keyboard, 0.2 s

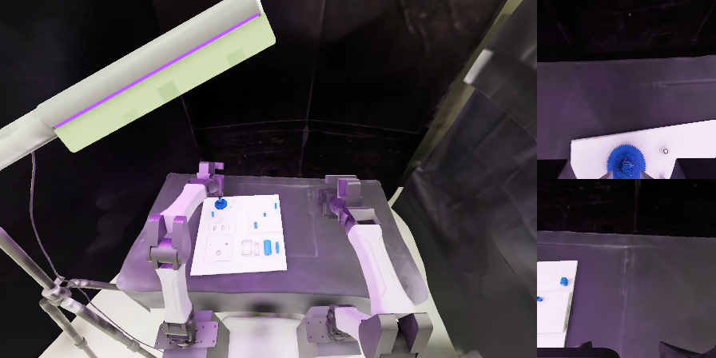R 231 657 445, -2 66 75, 100 1 2, 74. L -230 784 616, 5 75 67, 100 0 -7, 29. Camera 882, 1 74 68, 100 -1 0

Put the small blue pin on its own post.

L> f4 w2 x1
